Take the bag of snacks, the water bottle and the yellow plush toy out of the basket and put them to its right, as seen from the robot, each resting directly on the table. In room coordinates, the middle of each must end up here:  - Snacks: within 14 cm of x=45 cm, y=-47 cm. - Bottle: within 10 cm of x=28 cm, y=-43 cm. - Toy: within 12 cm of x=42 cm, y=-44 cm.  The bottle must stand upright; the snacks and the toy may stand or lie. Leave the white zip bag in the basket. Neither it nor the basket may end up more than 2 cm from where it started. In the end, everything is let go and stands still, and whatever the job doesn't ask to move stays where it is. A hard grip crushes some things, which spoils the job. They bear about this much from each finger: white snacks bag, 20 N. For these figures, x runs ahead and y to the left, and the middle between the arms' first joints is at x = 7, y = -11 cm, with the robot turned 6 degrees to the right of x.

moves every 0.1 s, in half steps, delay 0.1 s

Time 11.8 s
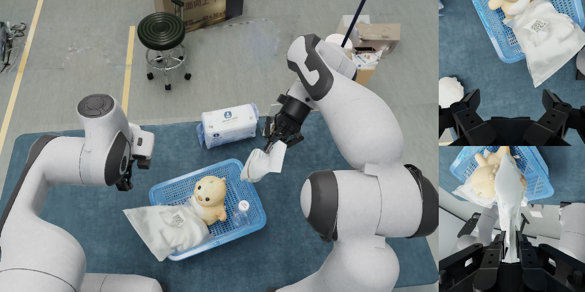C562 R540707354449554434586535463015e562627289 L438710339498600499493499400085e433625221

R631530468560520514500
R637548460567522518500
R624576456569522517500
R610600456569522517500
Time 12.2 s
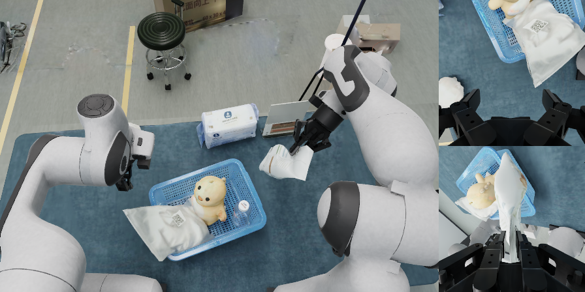C562 R562712353439566457579553469015e567623279 L438710339498600499493499400085e433625221

R596614458568522516500
R589616464567522518500
R588614472569524518500
R590612477569524518500
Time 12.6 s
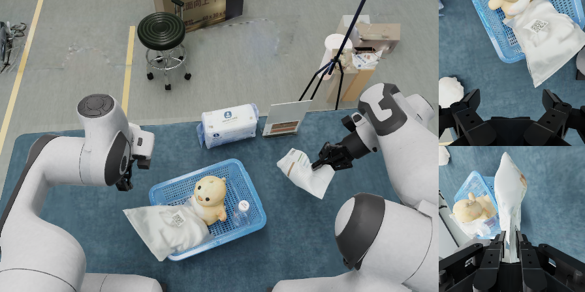C562 R580730348430570485572568483015e571621272 L438710339498600499493499400085e433625221

R594610482567524518500
R600614484565524517500
R593610490558522513500
R587608494550520510500
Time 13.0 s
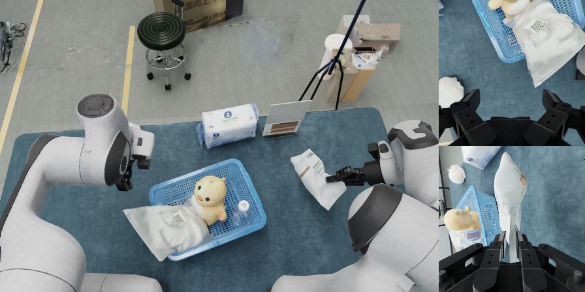C562 R594744343423562515563578501015e577624276 L438710339498600499493499400085e433625221

R564594501537516506500
R544582505524512505500
R527570513516508503500
R517562516510506502500
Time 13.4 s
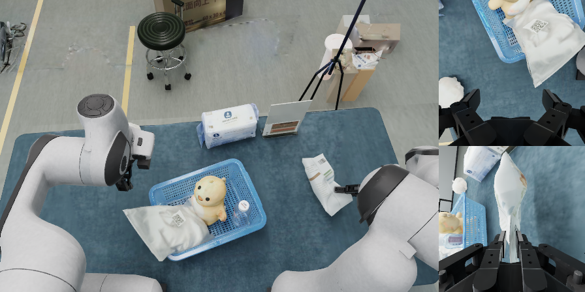C562 R603757341423557528561578510015e584629285 L438710339498600499493499400085e433625221

R510554516507506503500
R506548516505506503500
R505534513503506503500
R503520512503506503500
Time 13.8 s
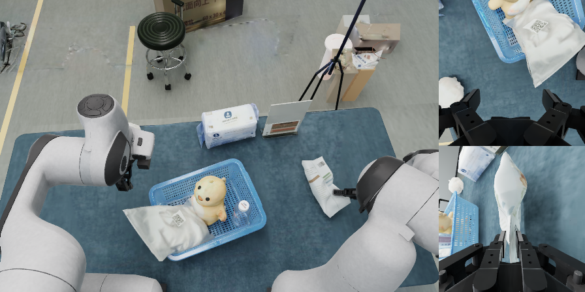C562 R603765342422556528561578512015e587633291 L438710339498600499493499400085e433625221

R504510511503506503500
R503502512503508503500
R501500512503508503500
R500500509503508503500
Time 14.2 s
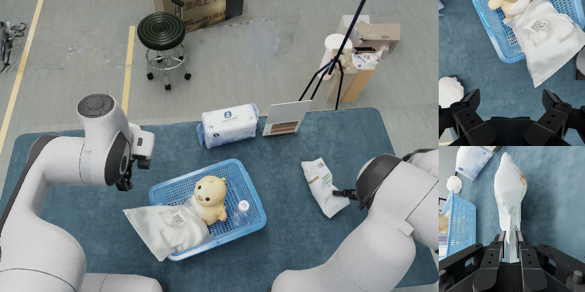C562 R604766342422556529561578512015e588635292 L438710339498600499493499400085e433625221

R499500506501506503500
hold
hold
hold
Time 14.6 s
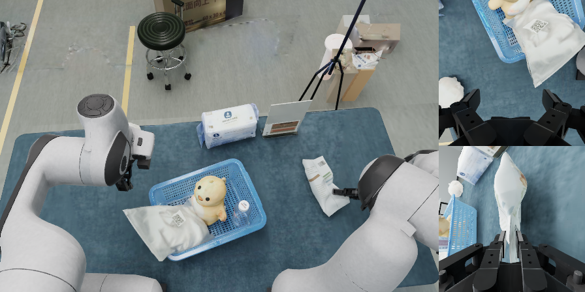C562 R604766343423555531561579511015e588635292 L438710339498600499493499400085e433625221

hold
hold
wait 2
R498500499500500500540
R500500500500500500540
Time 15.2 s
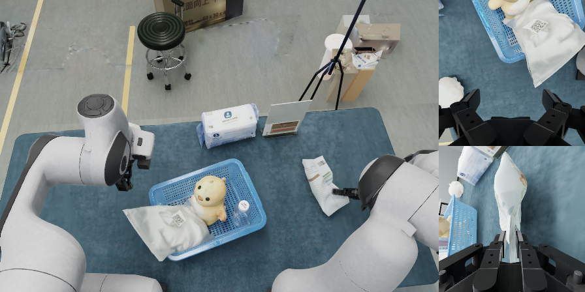C562 R604766343422555531560579511017e588635292 L438710339498600499493499400085e433625221

R500500500500500500540
R500500500500500500540
R500500500500500500540
R500500500500500500540
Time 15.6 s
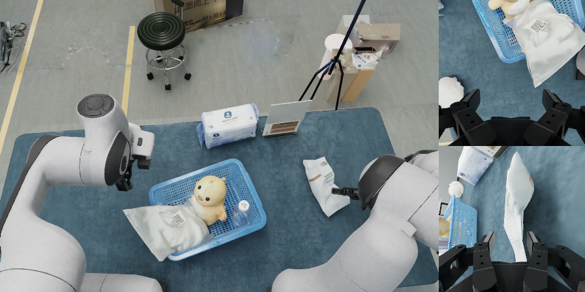C562 R604766343422555531560579511054e588635292 L438710339498600499493499400085e433625221

R500500500500500500531
R500500500500500500522
R500500500500500500512
hold
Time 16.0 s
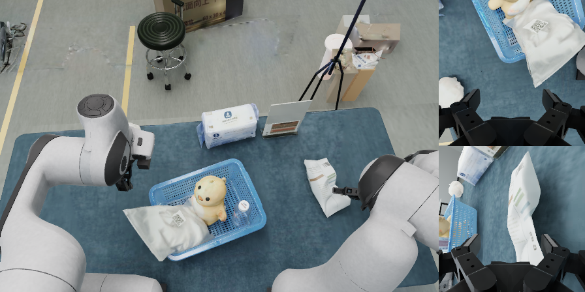C562 R604766343422555531560579511085e588635292 L438710339498600499493499400085e433625221

hold
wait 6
R517488492
R533476486
R540456475494498495500
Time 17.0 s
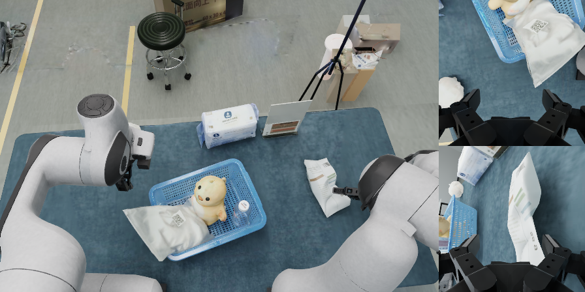C562 R605766343423555532561579511085e588634291 L438710339498600499493499400085e433625221

R543436465488494492500
R484422462473488483500
R424414465458482476500
R371414469449476468500
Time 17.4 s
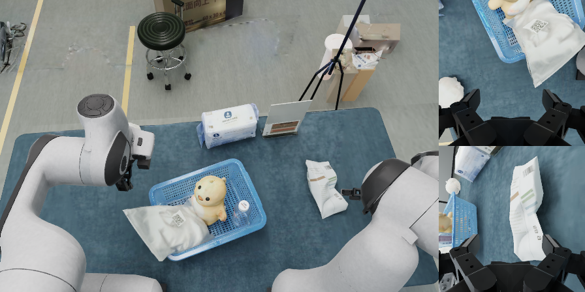C562 R607758338424561523564577504085e584630284 L438710339498600499493499400085e433625221

R340420470443474461500
R332424467446474455500
R339428461449476452500
R347434458459476450500
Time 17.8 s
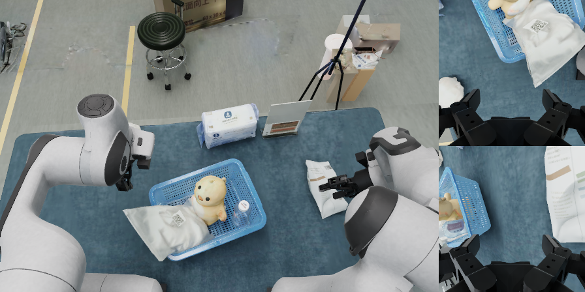C562 R582747336435575490576565493085e572621269 L438710339498600499493499400085e433625221

R356440460467476447500
R359446462477474445500
R361452462485472442500
R360456464494470442500
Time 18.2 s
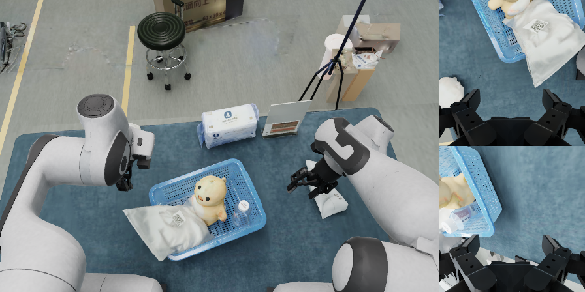C562 R557738331457584468590544495085e564618254 L438710339498600499493499400085e433625221

R360458464503468442500
R366460465508466444500
R374462468512466446500
R399482476511470452500
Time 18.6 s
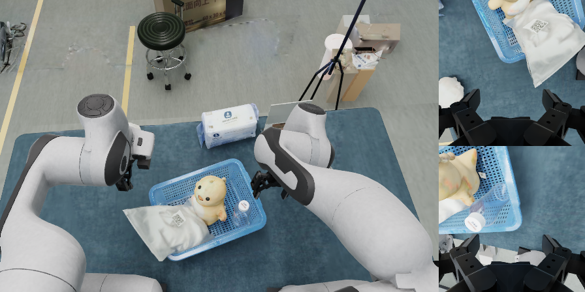C562 R530733325490593463598516514085e559618246 L438710339498600499493499400085e433625221

R420500487509476460500
R450528499506484472500
R472550509504490482500
R487558518503496488500
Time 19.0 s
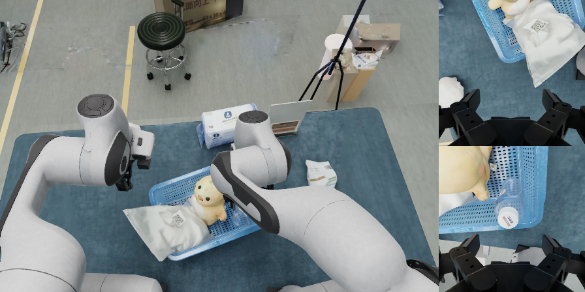C562 R520734322505594465597503522085e557618245 L438710339498600499493499400085e433625221

R495558520503498493500
R501542518504498495500
R502524514504496495500
R503510512505496494500
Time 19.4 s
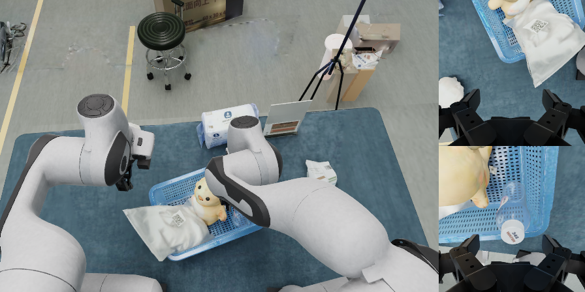C562 R519741322505593464598503522085e555618251 L438710339498600499493499400085e433625221

R503504512507496494500
R502502514507496494500
R502502514507496494500
R502502510506498496500
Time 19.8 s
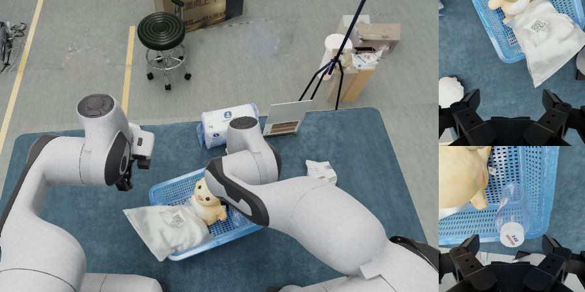C562 R520742323507594465597501523085e555618251 L438710339498600499493499400085e433625221

R501500507
R500500504
hold
hold
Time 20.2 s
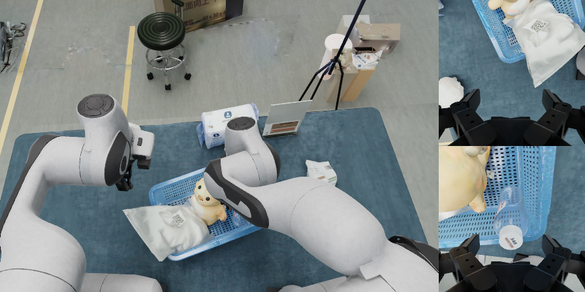C562 R520742324508594467597500524085e555618251 L438710339498600499493499400085e433625221

hold
hold
R500500500500500500460
R500500500500500500460
R500500500500500500460
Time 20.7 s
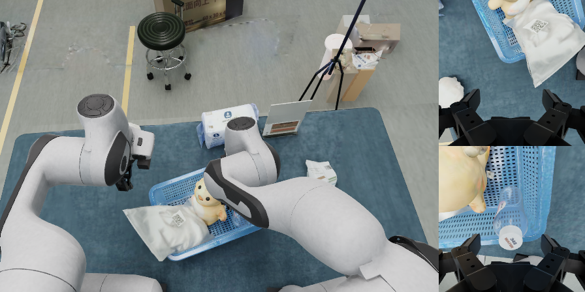C562 R520742324508594467597500524073e555618251 L438710339498600499493499400085e433625221

R500500500500500500460
R500500500500500500460
R500500500500500500460
R500500500500500500460
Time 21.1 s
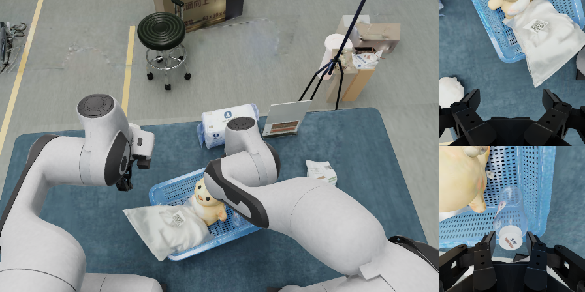C562 R520742324508594467597500524032e555618251 L438710339498600499493499400085e433625221

R500500500500500500467
R501500498500500500469
R501500498500500500469
R501500498500500500469
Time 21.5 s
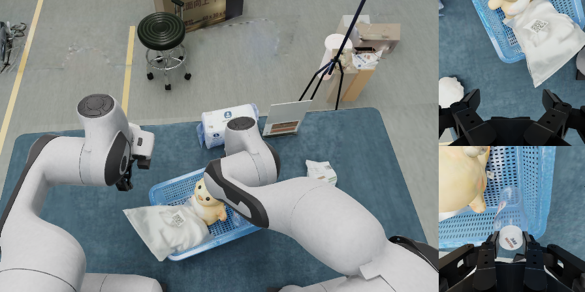C562 R520741324508594467597500524031e555618250 L438710339498600499493499400085e433625221

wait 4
R502480501
R502458501
R504412502
R507366503
R514326504
R520306505499502502490
R564334494499512502490
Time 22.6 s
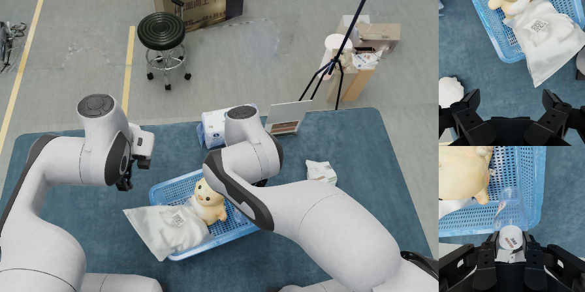C562 R520724325508594467597499523031e557618243 L438710339498600499493499400085e433625221

R606372485499520502490
R646422475497528501490
R667456467497532501490
R671486458497532503490
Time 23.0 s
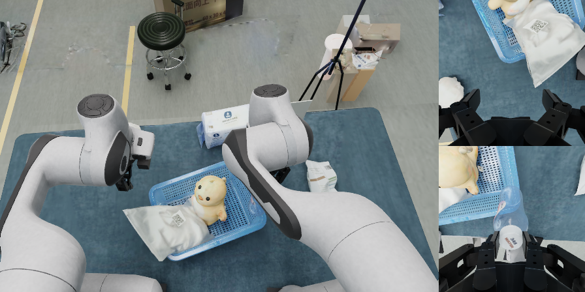C562 R537710325505594467599498510031e561620233 L438710339498600499493499400085e433625221

R667504449496532505490
R656530440497530505490
R645548434497530505490
R625570434500530504490
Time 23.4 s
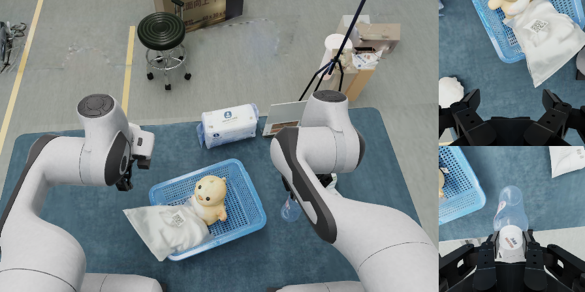C562 R563714319499594465600498491031e562621227 L438710339498600499493499400085e433625221

R610588438505530504490
R586588447505524504490
R569580455505520504490
R547564469505512504490
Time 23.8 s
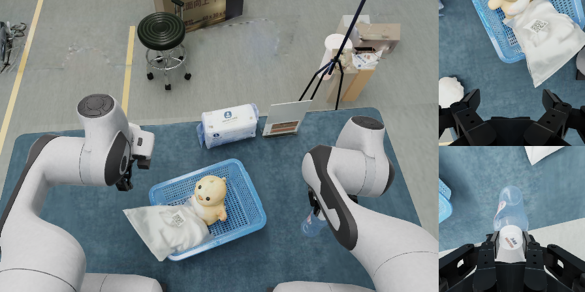C562 R578728310493593465597498475031e561622224 L438710339498600499493499400085e433625221

R533552482505506503490
R521544492
R516542499503500503490
R513540500
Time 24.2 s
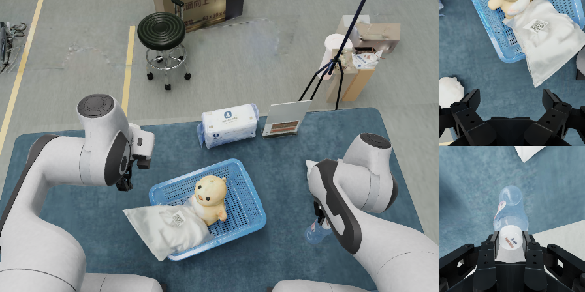C562 R581737308491594467596499471031e561622226 L438710339498600499493499400085e433625221

R513538501
R513524501
R511510501
R513500501
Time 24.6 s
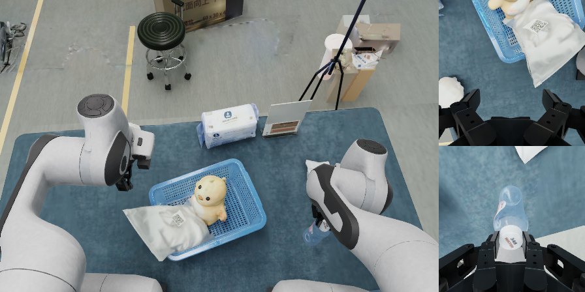C562 R581742308491594466596499471031e561621229 L438710339498600499493499400085e433625221

R512494503
R512494503
R512494503
R510494502
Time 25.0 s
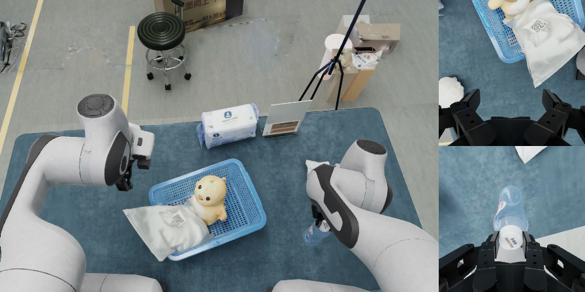C562 R582742308491594467596499471031e561621229 L438710339498600499493499400085e433625221

R507494503
R505494503
R501494503
R499496502
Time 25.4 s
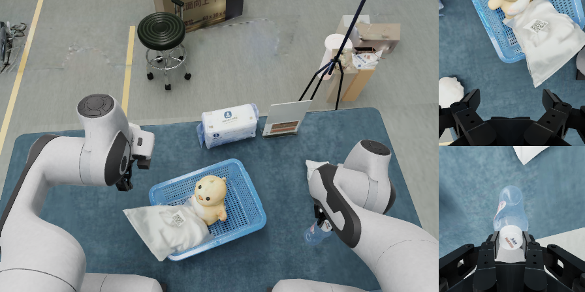C562 R583742308490594468596501472031e561621229 L438710339498600499493499400085e433625221

hold
hold
hold
hold
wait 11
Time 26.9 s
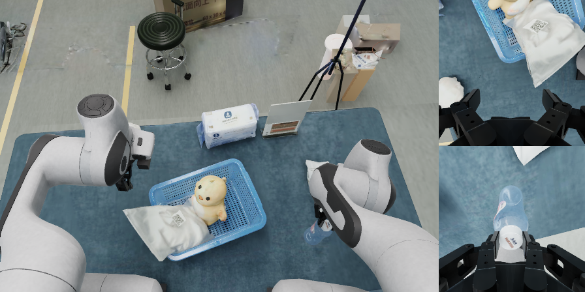C562 R583742308490594467596500472031e561621229 L438710339498600499493499400085e433625221

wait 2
R500498500501500498529
R500498500501500498529
R500498500501500498529
R500500500500502500522
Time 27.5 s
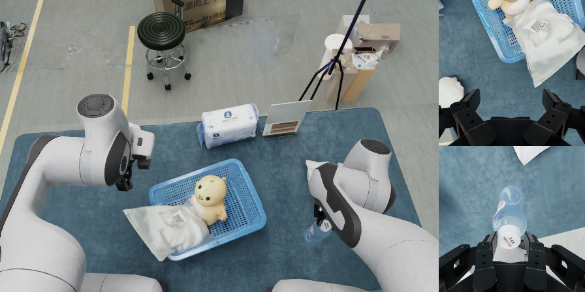C562 R583741308490594468596500472048e561621229 L438710339498600499493499400085e433625221

R499504497498502499513
R499506497
R499506497
R499506497
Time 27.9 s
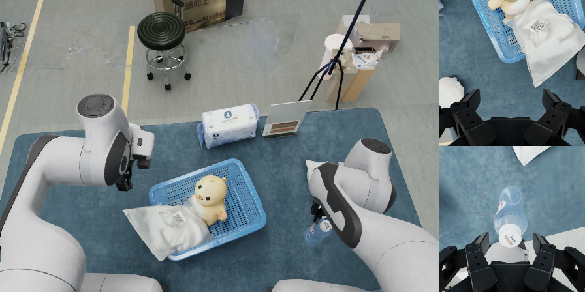C562 R583741308490594468596500472060e561621229 L438710339498600499493499400085e433625221

R499506497
R499506497
R499506497
R500506500
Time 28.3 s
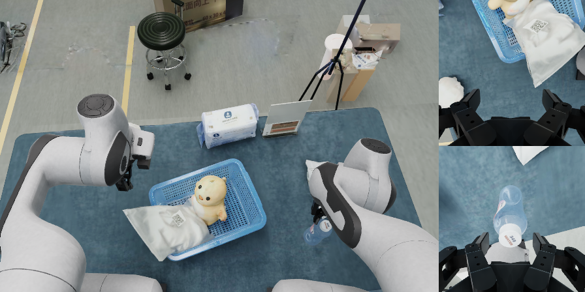C562 R583741308490594467596500471060e561621229 L438710339498600499493499400085e433625221

R500504500
R502482501
R501460503
R475430506503496499500
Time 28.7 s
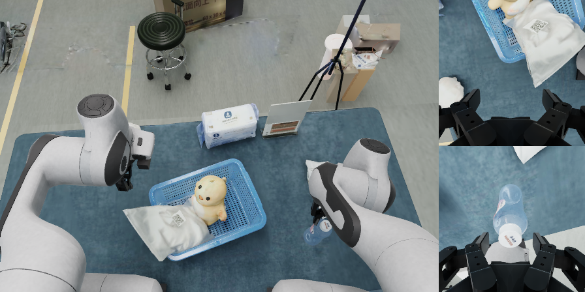C562 R582741308490593466596500472060e561621228 L438710339498600499493499400085e433625221

R450404512504494500500
R402416521506488501500
R365438526508484502500
R342462527510480502500
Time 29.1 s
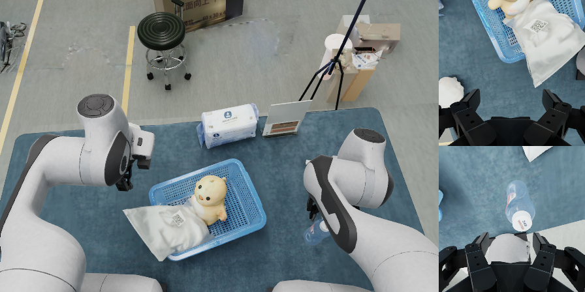C562 R569730311494594467598499478060e561623223 L438710339498600499493499400085e433625221

R335476523508480502500
R337486524512476503500
R339490529516472503500
R339494538526466505500
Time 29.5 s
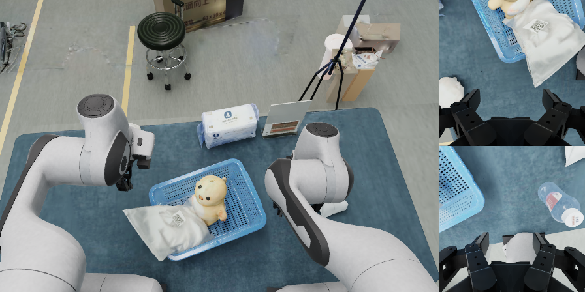C562 R548728313499595470599498490060e562623221 L438710339498600499493499400085e433625221

R339500545531462505500
R338510546537454506500
R338520546541450506500
R354548539543448507500
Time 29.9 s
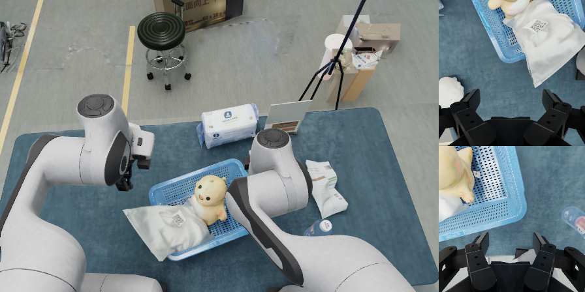C562 R524729319504599487599498514060e563623223 L438710339498600499493499400085e433625221

R371576527541446508500
R408594513534454507500
R438602505531458505500
R465584504522466504500
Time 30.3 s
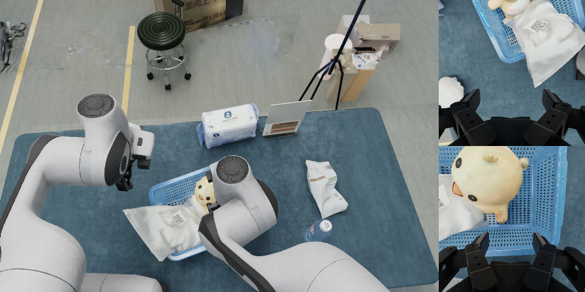C562 R505742320502600509592495538060e561621229 L438710339498600499493499400085e433625221

R480562506518474504500
R489534510512482503500
R494514513509488504500
R498502514507492503500
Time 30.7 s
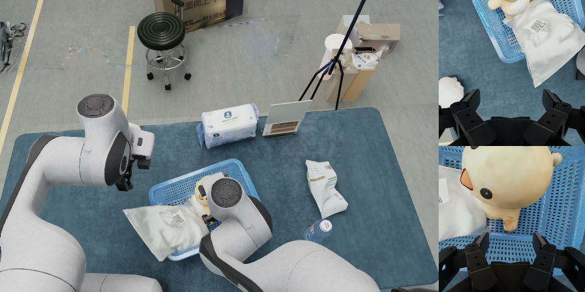C562 R504749320501599513590493544060e559620233 L438710339498600499493499400085e433625221

R499498513505494503500
R499498511505494503500
R499498511505494503500
R502498510504496502500
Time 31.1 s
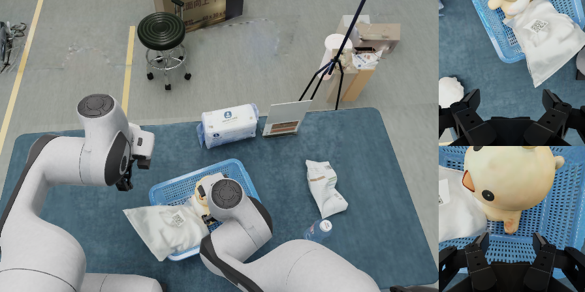C562 R503748320500599515589493545060e559620234 L438710339498600499493499400085e433625221

R504500506
R505500504
R505498504
R505498504
